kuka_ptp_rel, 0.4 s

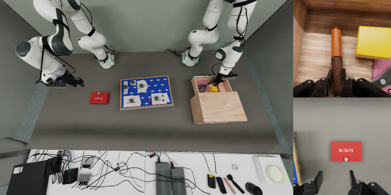R joints 12 -12 -10 -115 -2 103 5, 498 -508 398, 1 1 -100, -1 -100 -1, 55. L joints -7 -16 41 -170 17 176 9, 377 695 136, 36 5 -93, 15 -99 1, 22. Camera 833 38 1054, -33 -4 -94, 0 100 -4

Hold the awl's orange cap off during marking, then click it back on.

R: PTP_REL {A1 3.61, A2 -4.14, A3 5.33, A4 -10.32, A5 1.94, A6 15.48, A7 4.80}
R: GRIP(54.9)
L: PTP_REL {A1 2.48, A2 -6.80, A3 -5.56, A4 6.07, A5 1.24, A6 -19.74, A7 -3.29}
L: GRIP(0.0)
